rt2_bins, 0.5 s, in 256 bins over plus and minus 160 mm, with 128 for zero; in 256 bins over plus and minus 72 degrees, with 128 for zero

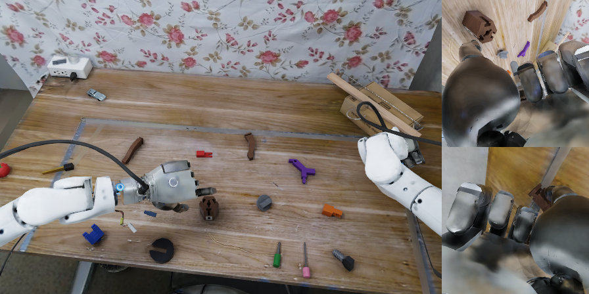R 582 -504 60, -18 -31 -93, -87 50 0, 12, tips 34 -148 240, 32 -169 241, 29 -143 144, 51 -138 138, 63 -148 117. L 443 52 135, 43 -20 -88, 43 -82 39, 62, tips -51 135 232, -49 208 231, -14 157 133, 6 159 130, 23 168 117. Camera 36 -36 891, 60 4 -80, 6 -100 0

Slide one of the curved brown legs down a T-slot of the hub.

0 128 128 128 128 128 128 255 128 128 128 128 128 128 128 128 128 128 128 128 128 128 128 181 128 135 118 175 149 82 128 128 128 128 128 128 128 128 128 128 128 128 128 128 128
